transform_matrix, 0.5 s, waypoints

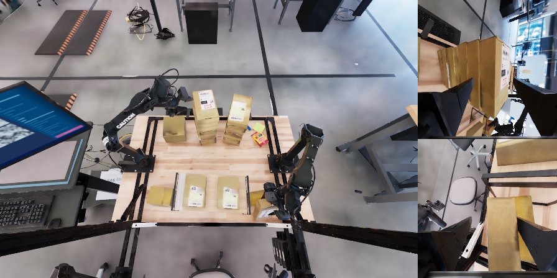R -272 -285 182, -37 42 -83, 93 16 -33, 79. L 225 125 383, 38 -72 -58, 13 -58 80, 72. Camera -302 8 1051, 43 1 -90, 0 -100 -1
right matrix: 0.007 0.930 -0.368 -0.272 0.892 0.161 0.422 -0.285 0.452 -0.331 -0.828 0.182; gripper: 0.079
left matrix: 0.918 0.125 0.376 0.225 0.375 -0.581 -0.723 0.125 0.128 0.804 -0.580 0.383; gripper: 0.072

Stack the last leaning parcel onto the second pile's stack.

right matrix: 0.007 0.930 -0.368 -0.263 0.893 0.160 0.421 -0.282 0.450 -0.331 -0.829 0.174; gripper: 0.045
left matrix: 0.919 0.131 0.372 0.225 0.374 -0.590 -0.716 0.125 0.125 0.797 -0.591 0.383; gripper: 0.073
